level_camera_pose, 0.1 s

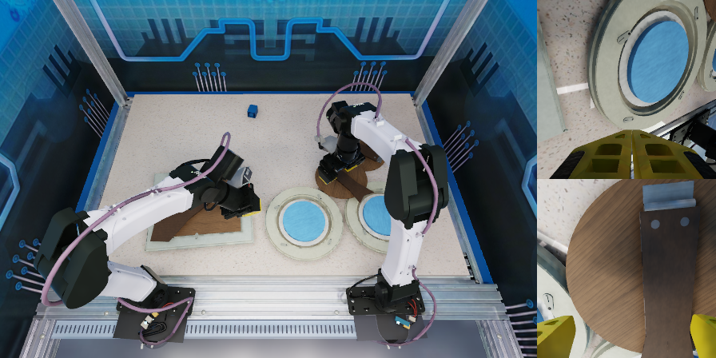R 215 775 464, 1 100 -8, 83 4 55, 73. L -34 725 321, 60 80 3, 79 -61 8, 0. Camera 844, 0 87 50, 100 0 0
R554694366501600492583504555073 L491681330560580503579439508000

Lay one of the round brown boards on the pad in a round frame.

R557691366505599491580502560074 L491681330561580503579439508000
